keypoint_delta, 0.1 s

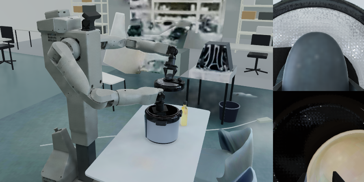R 169 840 1718, 6 96 26, 98 -10 14, 27. L 264 624 2048, -17 90 -40, -92 -1 38, 57. Base. Camera 984, 0 34 94, 100 0 0

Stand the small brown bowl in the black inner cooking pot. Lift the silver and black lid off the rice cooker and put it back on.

R495486509491499498500500501 L500500500512500495487500505 B500500500
